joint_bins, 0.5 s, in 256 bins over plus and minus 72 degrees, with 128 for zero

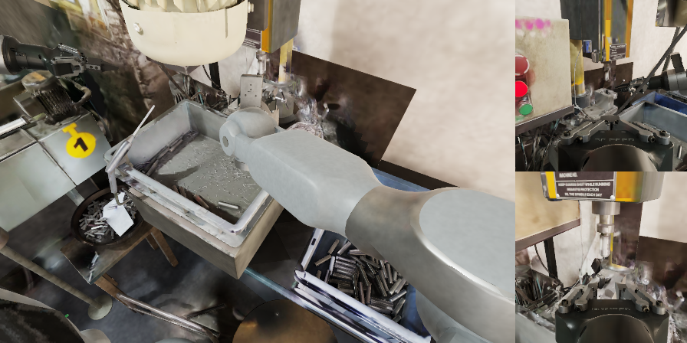R joints -152 -78 104 86 106 0 38, 685 176 382, 81 51 -29, 53 -85 0, 27. L joints 144 -26 -118 -106 -73 23 49, 441 417 478, 77 -57 -28, -60 -80 0, 0. Camera 179 -199 774, 52 40 -75, 61 -80 0

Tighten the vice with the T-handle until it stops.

134 152 122 127 116 120 69 13 137 146 119 152 134 132 135 0
